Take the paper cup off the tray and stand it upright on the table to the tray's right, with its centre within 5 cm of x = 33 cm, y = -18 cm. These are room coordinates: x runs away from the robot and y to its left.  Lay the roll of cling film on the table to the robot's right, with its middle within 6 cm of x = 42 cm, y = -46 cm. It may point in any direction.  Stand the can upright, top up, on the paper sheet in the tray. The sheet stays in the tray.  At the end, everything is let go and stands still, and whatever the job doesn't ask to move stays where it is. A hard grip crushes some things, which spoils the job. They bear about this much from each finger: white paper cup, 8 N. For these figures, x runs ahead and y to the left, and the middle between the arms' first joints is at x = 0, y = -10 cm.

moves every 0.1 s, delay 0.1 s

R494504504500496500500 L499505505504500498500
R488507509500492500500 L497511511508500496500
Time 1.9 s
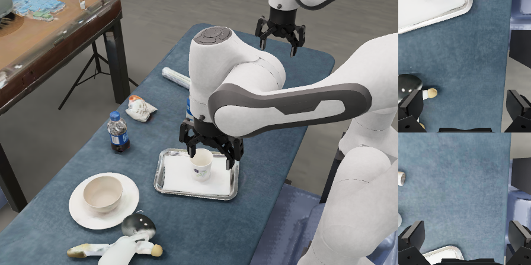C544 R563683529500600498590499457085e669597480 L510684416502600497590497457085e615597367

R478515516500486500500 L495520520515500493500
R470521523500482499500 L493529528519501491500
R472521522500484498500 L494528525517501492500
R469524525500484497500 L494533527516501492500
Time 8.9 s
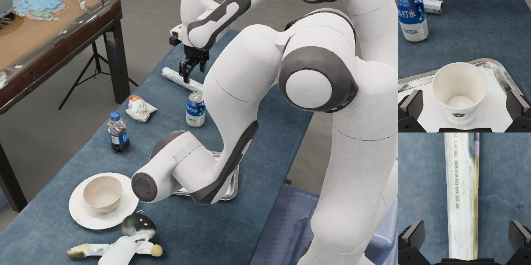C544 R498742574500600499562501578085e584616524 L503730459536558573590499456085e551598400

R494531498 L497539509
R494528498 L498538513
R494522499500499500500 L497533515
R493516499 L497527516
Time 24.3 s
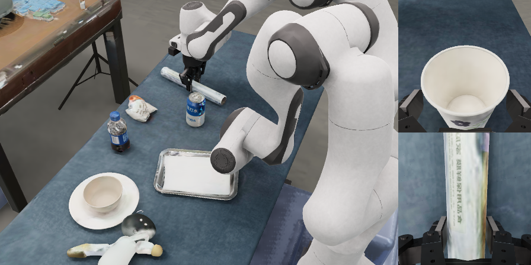C544 R497752574499600499562501579037e580622526 L547746494536557574589503455085e558602418

hold
hold
R500501502 L499498495
R500501502 L497497491
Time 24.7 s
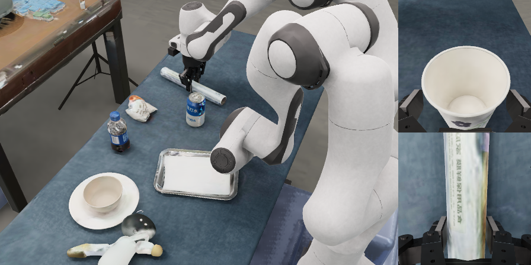C544 R497752574500600499561501579037e580622526 L547746494536557574589502455085e558602418

R500494502 L493494482
R500487502 L489492473
R500476502 L483487461
R500465502 L481483453
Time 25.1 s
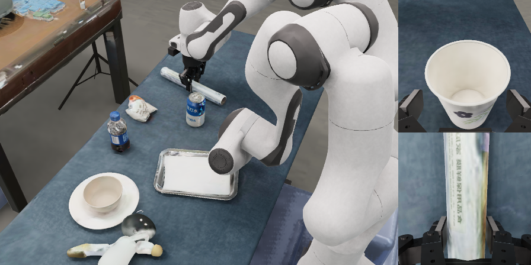C544 R497752574499600499561501579037e580621526 L545746492535558573589502455085e558601417

R501467501 L487482461
R504469499 L490478461503500498500
R506473498 L492475461503500498500
R507477497 L492474460503501497500
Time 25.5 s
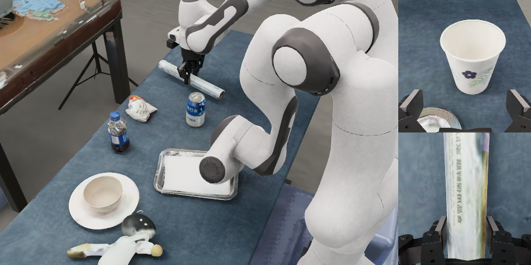C544 R495745575498600500562501579037e582618525 L539744481534559573590503456085e558599410

R507482498 L490471457503500497500
R506487498 L489469455503500498500
R506491498 L489468453503500498500
R506493498 L496474465504500498500
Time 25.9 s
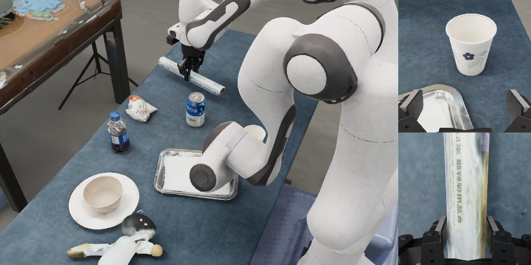C544 R495741575497600500562501579037e584616524 L533738470535560572589502455085e560596403

R506493499 L496474466504500498500
R505493499 L497474465503500497500
R504493499 L494473460503501497500
R503494500 L497477468503500497500
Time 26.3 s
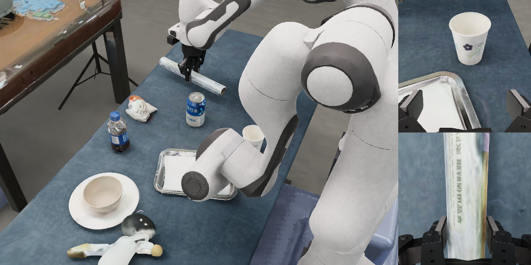C544 R496741574499600500562501579037e584616524 L529733460535559572589502455085e563593395

R502496500 L496476466504500498500
L497475465503500498500
L495473460503500498500
R500502500 L498477469503500498500
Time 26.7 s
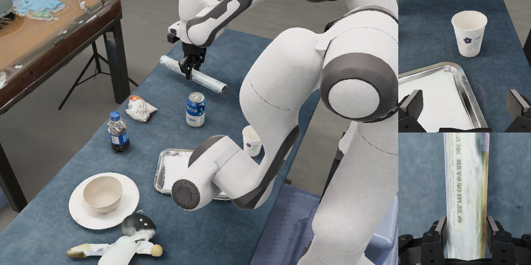C544 R497739574500600500562500579037e585615523 L524728451535559572589502455085e566591388

R499502500 L498476468503500498500
R499501501 L498476466503500497500
R498501501 L496474461503501497500
R498501501 L498478470503500497500
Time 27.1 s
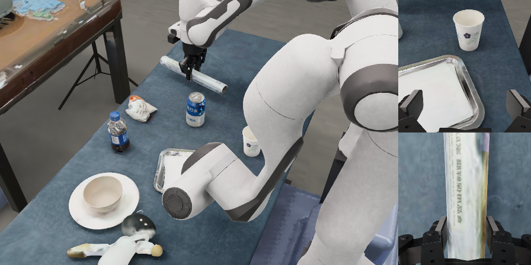C544 R497739574500600500562500579037e585615523 L520723441535559573589502455085e569590382

R498501501 L495477469503500498500
R498501501 L494477469503500498500
R498501501 L493477467503501498500
R498501501 L496481474503501498500
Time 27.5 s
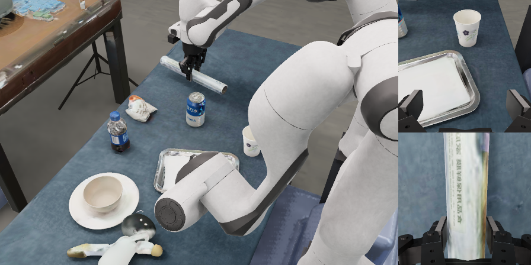C544 R497739574500600500562500579037e585615523 L516718432534559573590503456085e573590378

R498501501 L497482477503501498500
R498501501 L499484480502501497500
R498501501 L500485481502501497500
R498501501 L500486482502501497500
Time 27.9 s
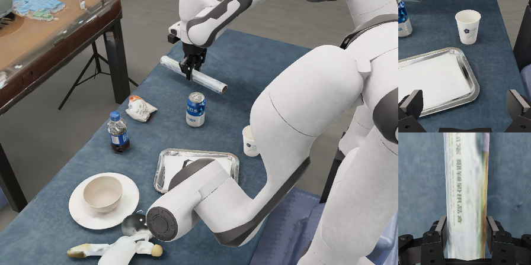C544 R497739574500600500562500579037e585615523 L513715425534559574590503456085e574590376

R498501500 L502488485502501498500
R498501500 L503489487502501498500
R498501500 L504489488502501498500
R498501500 L504489488502501497500
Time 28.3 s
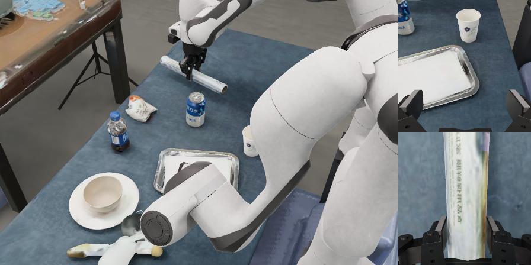C544 R497739574500600500562500579037e585615523 L511713422534559573590503456085e575590375

R498501501 L504489488502501497500
R498501501 L504490488502501497500
R499501501 L505491490503501498500
R498501501 L507492492503502498500
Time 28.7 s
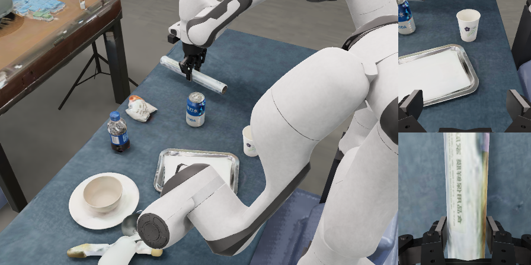C544 R497739574500600500562500579037e585615523 L510711419534559573590503456085e575590375

R499501501 L508494494502502498500
L508495495502502498500
L508495496502502498500
L508495496502501498500
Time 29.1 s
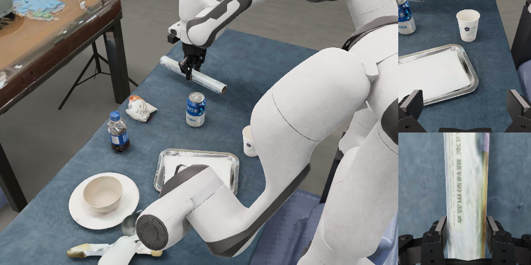C544 R497739574499600500562501579037e585615523 L510711419534559573590503456085e575590375

L506495497
L504496497
L503497499
L502499500
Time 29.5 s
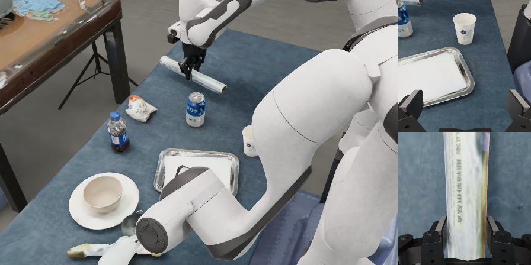C544 R497739574499600500562501579037e585615523 L511710418536557574589502455085e575590374

hold
L502501501
L502501501
L502501501
L502501501
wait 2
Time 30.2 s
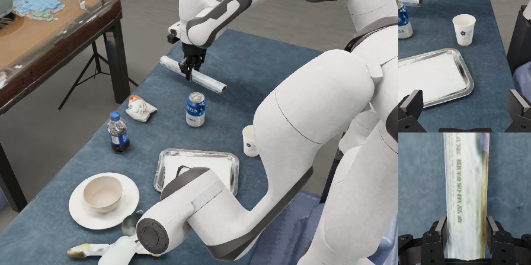C544 R497739574499600500562501579037e585615523 L512709418536557574589502455085e576590374

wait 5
R508500498
R516499497
R531499494
R545498491
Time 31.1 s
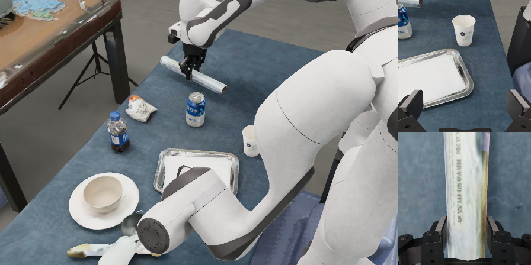C544 R498740575499600500562500579037e585615524 L512709418536556574590502455085e576590374

R545495489
R551492487
R554490485
R558489484
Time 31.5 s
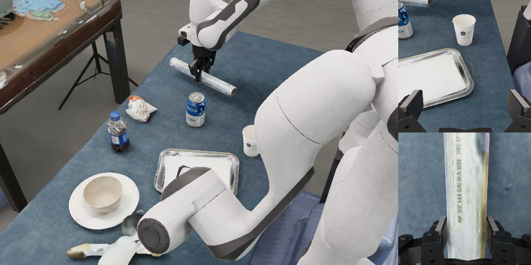C544 R507741574500600500563500578037e589611523 L512709418536557574590502456085e576590374

R549490486
R551490486
R552491486
R557492485
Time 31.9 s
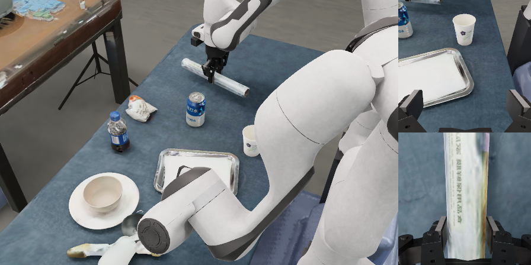C544 R519741572500600500563500578037e596606521 L512710418536557574590502456085e576590374

R549492487
R551492487
R553492487
R558492486
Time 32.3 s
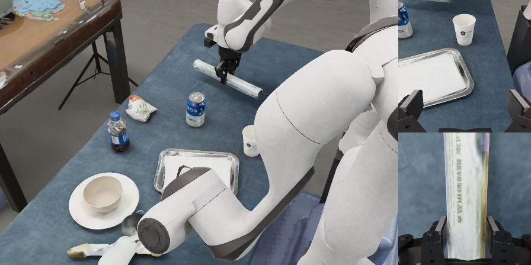C544 R530740569500600499563500578037e602601519 L512710418536557574590502456085e576590374

R549493487
R548500488
R544507488
R542512489
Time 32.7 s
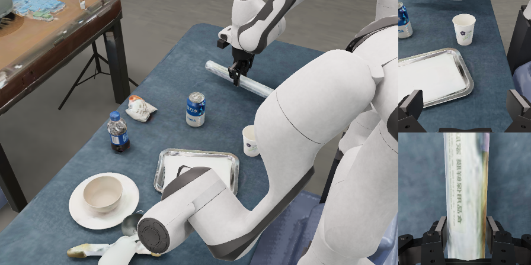C544 R542741567500600500562500578037e608598516 L512710418536557574590502456085e576590374

R534510490
R526511493
R518511495
R513512496
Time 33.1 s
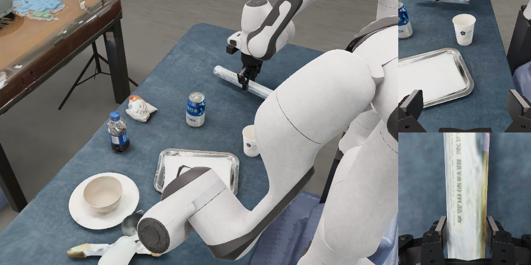C544 R549745565500600500562500578037e609598516 L512710418536557574590502456085e576590374

R512513497
R511514497
R510512498
R509512498
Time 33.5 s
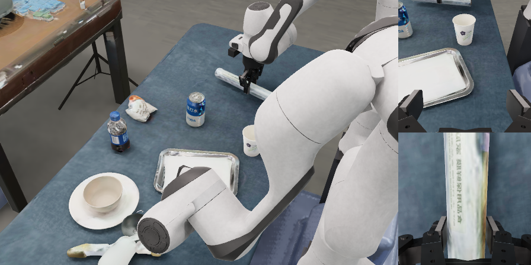C544 R550747565500600500562500579037e608598517 L512710418536557574590502456085e576590374

R508512499
R508512499
R508512499
R507509499
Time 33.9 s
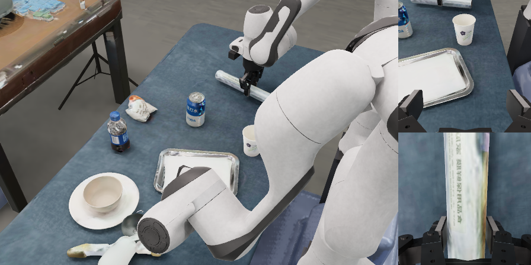C544 R551750565500600500562500579037e606599518 L512710418536557574590502456085e576590374

R507506499
R506504499
R506503499
R506502499
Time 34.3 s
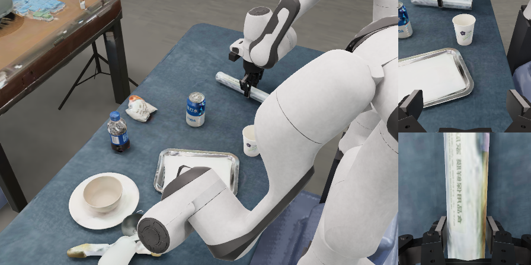C544 R551751565500600500562500579037e605600519 L512710418536557574590502455085e576590374

R506502499
R506502499
R505502498
R503501498
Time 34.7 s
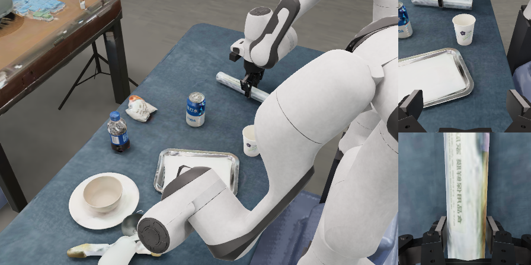C544 R552752565500600500561500579037e605600519 L512710418536557574590502455085e576590374

R502501499
hold
hold
hold
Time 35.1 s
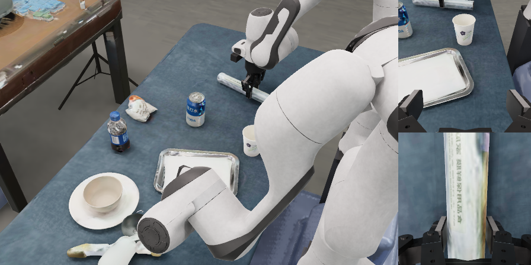C544 R553752564499600500562501579037e605600519 L512710418536557574590502455085e576590374

hold
R499499500500501500540
R499499500500501500540
R499499500500501500540
R499499499500500500540
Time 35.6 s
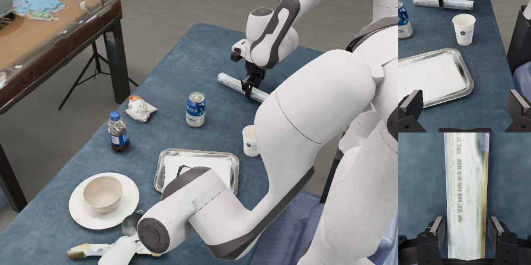C544 R553752565499600500562501579050e605600519 L512710418536557574590502455085e576590374

R499499499500500500531
R499499499500500500522
R499499499500500500513
R499499499500501500505
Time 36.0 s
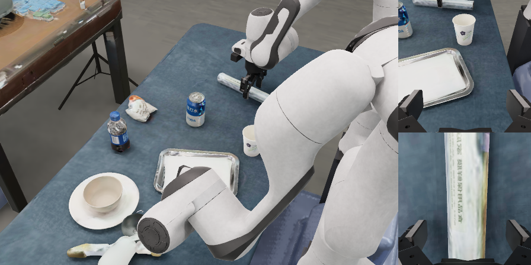C544 R553752565499600500562501579082e605600519 L512710418536557574590502455085e576590374

hold
hold
hold
hold
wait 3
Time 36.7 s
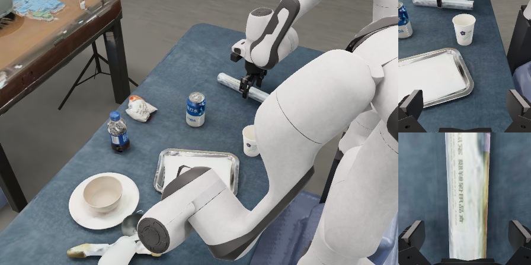C544 R552752564499600500562501578085e605600519 L512710418536557574590502455085e576590374

R500491500
R500483500
R501467500
R503454499
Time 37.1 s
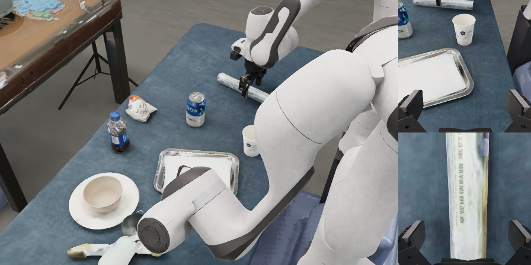C544 R552750565498600500563501578085e607599518 L512710418536557574590502455085e576590374

R503437497
R503426496
R491427487
R479433478
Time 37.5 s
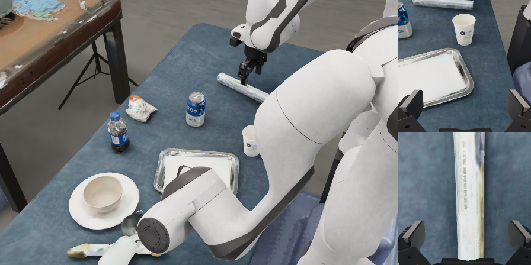C544 R550734565497600499563502577085e617594511 L512710418536557574590502455085e576590374

R469456472500498497500
R464477469500498497500
R464494471500498496500
R475503481500499496500
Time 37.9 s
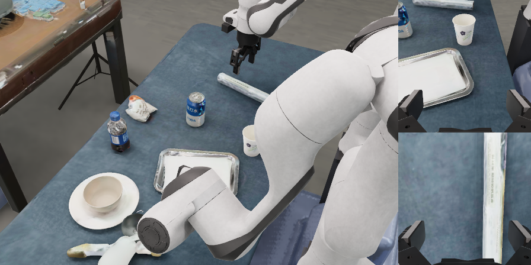C544 R540719556496600499563503578085e625591503 L512710418536557574590502455085e576590374

R474507484500499496500
R470507485500500496500
R464507482500500496500
R470507485500499496500
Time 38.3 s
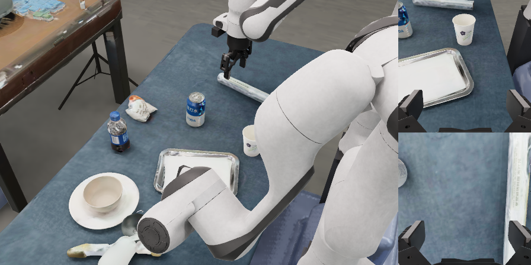C544 R532718549496600499563503578085e622591503 L512710418536557574590502455085e576590374

R467507484500499496500
R466507484500499496500
R462507481501499496500
R469507486501499496500
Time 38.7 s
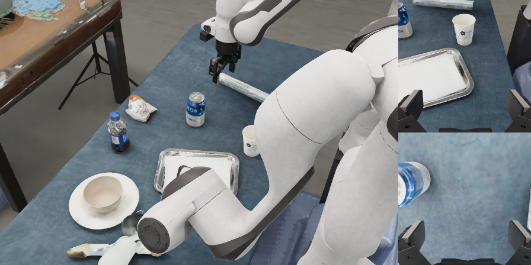C544 R522718542496600499563504578085e617592504 L512710418536557574590502455085e576590374

R467508485501499496500
R468508486501499496500
R468508486501499496500
R474507490501499496500
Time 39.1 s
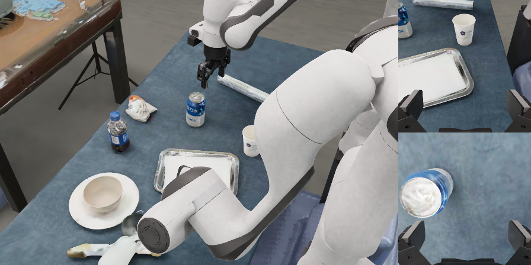C544 R513718536496600499563504578085e611594504 L512710418536557574590502455085e576590374

R477508492501499496500
R480509495501499496500
R482509497501499496500
R484509497501499496500
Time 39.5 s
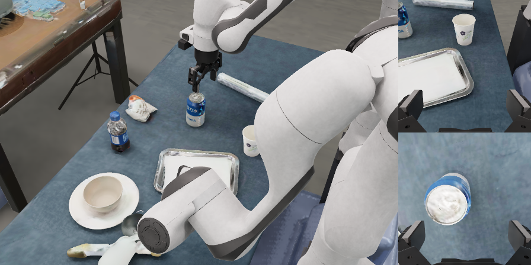C544 R507719531496600498563504578085e607596505 L512710418536557574590502455085e576590374

R486509498501499496500
R490508500501499496500
R491510501501499496500
R493511502502499497500
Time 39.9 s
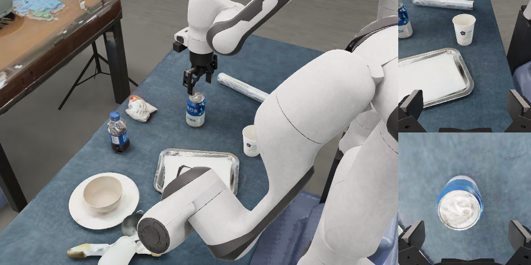C544 R503719529497600498563504578085e604597505 L512710418536557574590502456085e576590374

R493513502502499497500
R493513501502499497500
R493511502502499497500
R494509503
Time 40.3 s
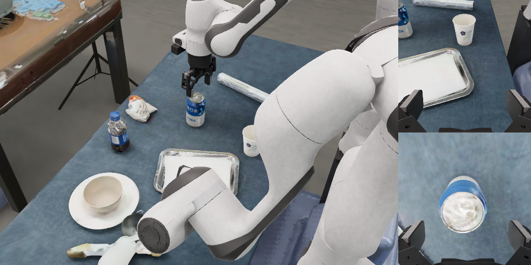C544 R502721528498600498563503578085e603598505 L512710418536557574590502456085e576590374

R495508504
R496507505
R496506505
R497506505
